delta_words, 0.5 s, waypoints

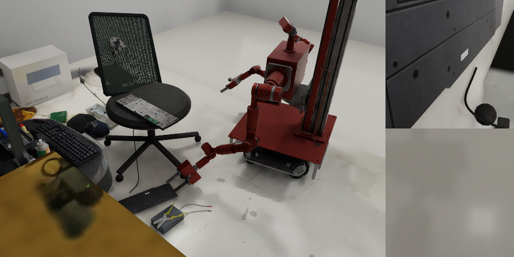R 260 1297 2471, -65 68 33, 47 2 88, 94. L -123 1435 1487, -80 47 -38, -42 -88 -20, 93. Base. Head 27 50. Camera 1497, 0 56 83, 100 0 0

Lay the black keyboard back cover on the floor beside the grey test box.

R right 0 tipaway 0 L right 24 up 31 away 13 tipaway 4 tipright 7 open 1 E500500
